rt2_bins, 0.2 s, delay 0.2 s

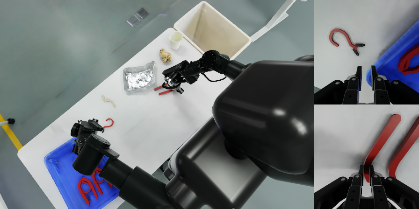R 340 -181 17, 1 -17 -99, 100 6 0, 13. L 425 321 104, 16 1 -99, -52 85 -7, 19. Camera 112 169 1121, 19 -18 -96, -67 -74 0

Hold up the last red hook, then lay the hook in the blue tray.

0 128 128 128 128 128 128 255 132 122 124 129 126 115 199
